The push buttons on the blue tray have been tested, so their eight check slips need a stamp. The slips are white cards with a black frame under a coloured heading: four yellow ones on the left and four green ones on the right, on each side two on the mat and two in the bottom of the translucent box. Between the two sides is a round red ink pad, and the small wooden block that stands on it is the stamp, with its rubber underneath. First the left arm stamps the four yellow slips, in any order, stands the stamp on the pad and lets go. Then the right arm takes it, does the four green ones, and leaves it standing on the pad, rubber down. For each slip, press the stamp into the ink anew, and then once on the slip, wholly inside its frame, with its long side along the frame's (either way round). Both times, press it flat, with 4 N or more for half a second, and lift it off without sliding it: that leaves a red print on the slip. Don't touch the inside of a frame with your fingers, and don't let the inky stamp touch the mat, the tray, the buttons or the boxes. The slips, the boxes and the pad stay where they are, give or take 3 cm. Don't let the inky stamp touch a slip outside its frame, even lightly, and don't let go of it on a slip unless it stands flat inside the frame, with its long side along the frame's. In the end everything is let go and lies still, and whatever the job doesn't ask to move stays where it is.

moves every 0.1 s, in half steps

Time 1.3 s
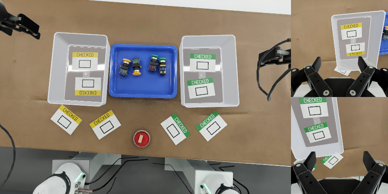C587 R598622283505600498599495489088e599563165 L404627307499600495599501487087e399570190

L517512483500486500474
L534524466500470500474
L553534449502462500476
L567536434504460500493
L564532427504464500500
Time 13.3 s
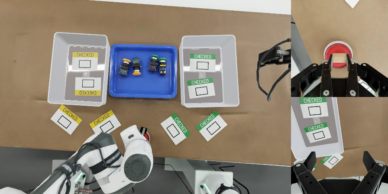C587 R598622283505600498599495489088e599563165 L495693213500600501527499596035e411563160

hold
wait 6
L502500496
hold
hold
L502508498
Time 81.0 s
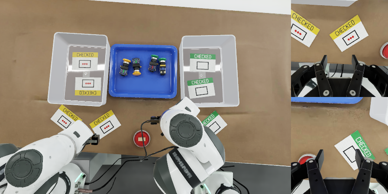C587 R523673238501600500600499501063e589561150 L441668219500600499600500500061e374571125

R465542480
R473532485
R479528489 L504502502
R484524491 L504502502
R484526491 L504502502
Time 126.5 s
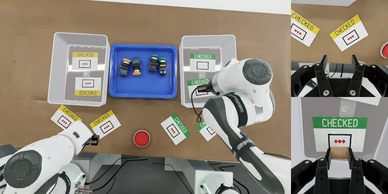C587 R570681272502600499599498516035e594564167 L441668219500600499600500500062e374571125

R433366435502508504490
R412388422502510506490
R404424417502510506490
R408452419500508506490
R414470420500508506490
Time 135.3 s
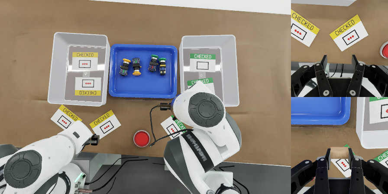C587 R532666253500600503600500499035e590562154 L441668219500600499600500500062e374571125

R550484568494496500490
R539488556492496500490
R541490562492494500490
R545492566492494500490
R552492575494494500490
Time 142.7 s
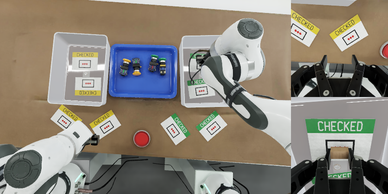C587 R572692305500600498600500497035e596580196 L441668219500600499600500500062e374571125

R474344455
R461344434
R452380420
R449416412
R451448408
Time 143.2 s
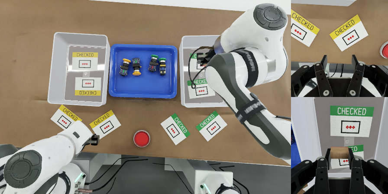C587 R563667297498600499600502500035e594572185 L441668219500600499600500500062e374571125

R468474424502506496490
R468484422502508496490
R464486416502508496490
R455484408502508496490
R466486420504508496490
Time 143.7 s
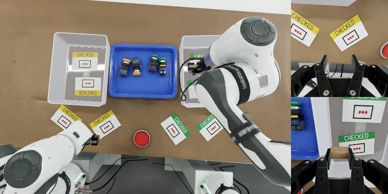C587 R554664286498600498600502500035e593568177 L441668219500600499600500500062e374571125

R466488416504508496490
R466492414504508496490
R459496406504508496490
R468498422506508496490
R468502422506508498490
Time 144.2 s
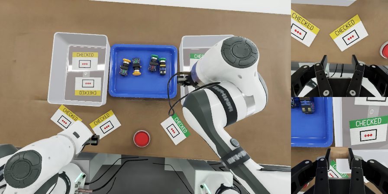C587 R544663274499600497600501500035e591565169 L441668219500600499600500500062e374571125

R466506420506508498490
R458508414508508498490
R468508430508508498490
R468510426508508498490
R466512424508508498490
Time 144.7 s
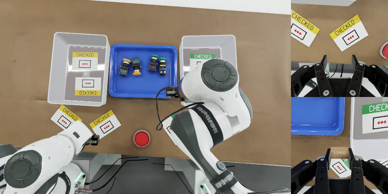C587 R535664262499600496600501500035e590563163 L441668219500600499600500500062e374571125

R462514418508508498490
R470512431508508498490
R470514429510506497490
R468516428510508499490
R462522420508508500490
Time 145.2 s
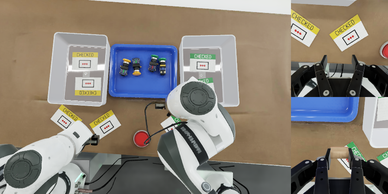C587 R525667251499600496600501500035e589563158 L441668219500600499600500500062e374571125

R475518433508508500490
R475520433508508498490
R472520431510508497490
R464524424510508499490
R475520437510508499490
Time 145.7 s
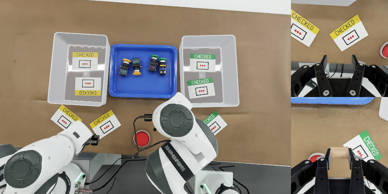C587 R517670240500600496600500500035e588562155 L441668219500600499600500500062e374571125

R475522435510508499490
R475526435508508500490
R468530428508508500490
R477524439508506500490
R475530439510506499490
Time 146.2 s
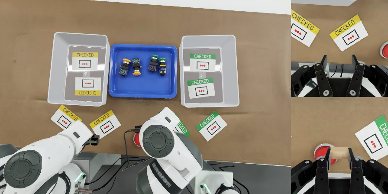C587 R507675228500600496600500500035e586562153 L441668219500600499600500500062e374571125

R473534439510508499490
R467542434508508500490
R475536447508506500490
R478544453508506500490
R480548461506506500490
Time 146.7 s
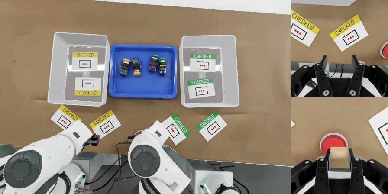C587 R500680217500600497600500499035e585562152 L441668219500600499600500500062e374571125

R480552465506506500490
R482550471506504498490
R485546477508504498490
R493536488508504498490
R500534494510504497490
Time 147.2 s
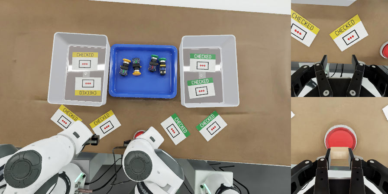C587 R496686212499600496600501498035e583563155 L441668219500600499600500500062e374571125

R506532500510504497490
R508534502510502497490
R508536502510502497490
R508536502510502497490
R506536500510502497490
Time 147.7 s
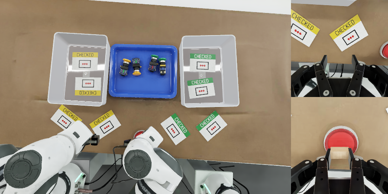C587 R496689212499600496600501498035e582564157 L441668219500600499600500500062e374571125

R506530500508502498490
R506524500508502498490
R508518500510502497490
R508514502510502497490
R508512502510502497490
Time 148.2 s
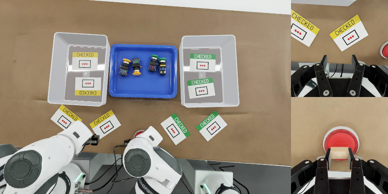C587 R496691212499600496600500498035e582564159 L441668219500600499600500500062e374571125

R508512502510502497490
R506512500508502500490
R506508500
R506504502
R506500504
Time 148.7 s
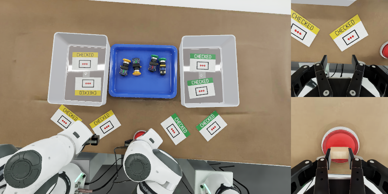C587 R496693211500600499600500498035e581564158 L441668219500600499600500500062e374571125

R504496504
R502494504
R502494502
R500494500
R500494500
R500494500
R500494500
R502494500
R502496500
hold
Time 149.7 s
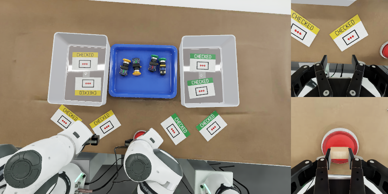C587 R496693212500600500600500497035e582564158 L441668219500600499600500500062e374571125

hold
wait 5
R502508498
R502514498
R500518500
R498520502
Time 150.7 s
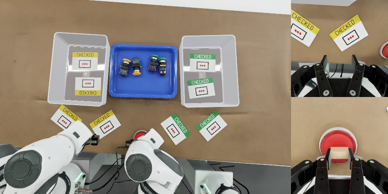C587 R497694211500600500600500497035e582564158 L441668219500600499600500500062e374571125

R494518504
R492516504
R490514505500502502528
R490512507500502502528
R488512507500502502528
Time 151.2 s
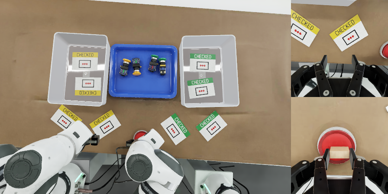C587 R498694211501600500600499497048e582564158 L441668219500600499600500500062e374571125

R488512507500500502521
R490512505500500502509
R492512502
R492510500
R494506500
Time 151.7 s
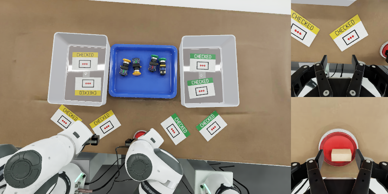C587 R497696212500600500600500497063e581564159 L441668219500600499600500500062e374571125

R496502500
R496498502
R496494502
R496494502
R496494502
R498496502
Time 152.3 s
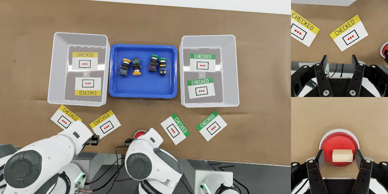C587 R497696212499600500600501497063e581564160 L441668219500600499600500500062e374571125

R500456500
R502418500
R530398504
R562386507
R591400509
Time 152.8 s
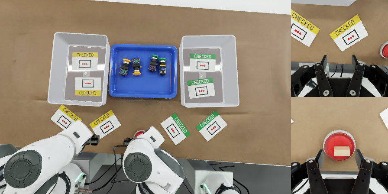C587 R498685215500600500600500496063e584563154 L441668219500600499600500500062e374571125

R605418509
R602442503
R606458499
R606466497
R600468497
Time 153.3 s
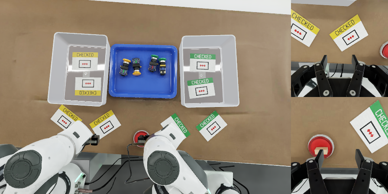C587 R513674220501600501600499497063e590561141 L441668219500600499600500500062e374571125

R592470495
R580474492
R569480488
R559484487
R551486485
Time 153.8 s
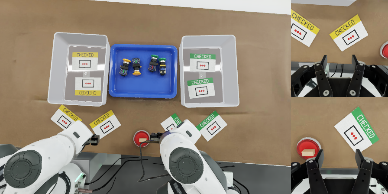C587 R524670223501600501600499496063e594561135 L441668219500600499600500500062e374571125

R541490482
R535492480
R535492480
R537492482
R539490482
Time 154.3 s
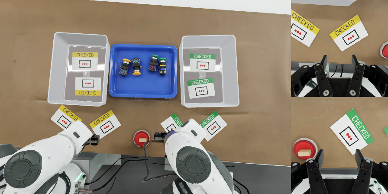C587 R527669223502600501600498496063e595561134 L441668219500600499600500500062e374571125

R537490482
R531492480
R527494479
R523496477
R521496477
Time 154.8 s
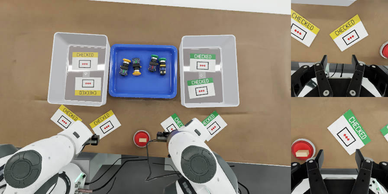C587 R529669224502600501600498496063e596561133 L441668219500600499600500500062e374571125

R519496477
R519496479
R517496483
R513494487
R506494492
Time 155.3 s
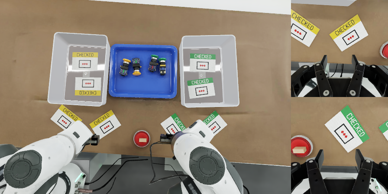C587 R532669221500600500600500497063e597562129 L441668219500600499600500500062e374571125

R500496496
R496498500
R496502502
R496502504
R496504504
R496502504
R494502502
R494502502
R494502502
R494502502
R494502502
R494502502
R494502502
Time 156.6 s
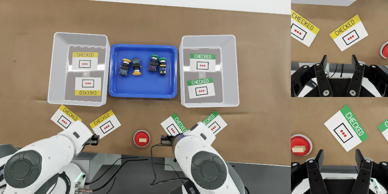C587 R532668221500600501600500497063e597562127 L441668219500600499600500500062e374571125

R494502502
R494500504
R494498504
R496498502
hold
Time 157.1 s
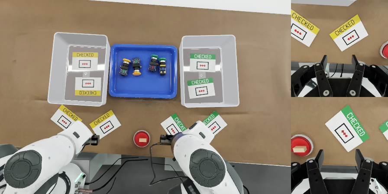C587 R531668221500600500600500497063e596562128 L441668219500600499600500500062e374571125

hold
hold
hold
hold
hold
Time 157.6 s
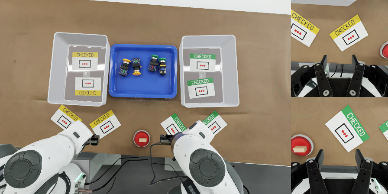C587 R531668221500600500600500497063e596562128 L441668219500600499600500500062e374571125

done
